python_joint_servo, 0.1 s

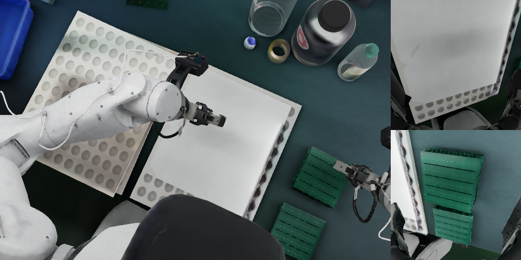R joints -63 -27 66 -108 -10 28 75, 394 -291 140, 21 30 -93, 0 -95 -30, 120. L joints 53 -52 -45 -112 21 50 -70, 380 97 135, 21 -36 -91, 0 -93 37, 120. Camera 181 18 1255, 14 6 -99, 41 -91 0
right.servo_j([-1.100, -0.478, 1.157, -1.882, -0.172, 0.487, 1.312])
right.gripper.move(0.120)
left.servo_j([0.917, -0.912, -0.791, -1.961, 0.360, 0.869, -1.220])
left.gripper.move(0.120)

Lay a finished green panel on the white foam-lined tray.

right.servo_j([-1.015, -0.405, 1.028, -1.883, -0.072, 0.496, 1.227])
left.servo_j([0.918, -0.914, -0.789, -1.960, 0.362, 0.868, -1.219])
